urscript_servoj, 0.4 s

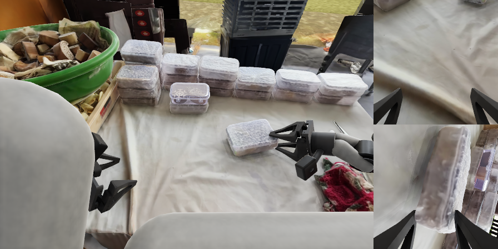R joints -45 87 -75 -115 -45 -22 17, 402 -191 41, 50 73 -48, 27 39 88, 43. L joints -42 118 -90 -136 37 -27 -15, 289 217 64, 56 -63 -54, -75 -67 -1, 79. Torso joints 520. Base. Camera 62 60 455, 70 1 -71, 0 -100 -1
servoj([-0.7934, 1.5115, -1.3035, -2.0101, -0.7850, -0.3879, 0.2916]) # right
rq_move(132) # right
servoj([-0.7244, 2.0627, -1.5780, -2.3801, 0.6506, -0.4654, -0.2652]) # left
rq_move(32) # left
set_torso([0.520])
set_base([0.000, 0.000, 0.0000])

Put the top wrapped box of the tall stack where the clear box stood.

servoj([-0.7903, 1.5030, -1.3035, -2.0063, -0.7871, -0.3811, 0.2964]) # right
rq_move(255) # right
rq_move(28) # left
set_base([0.000, 0.000, -0.0002])
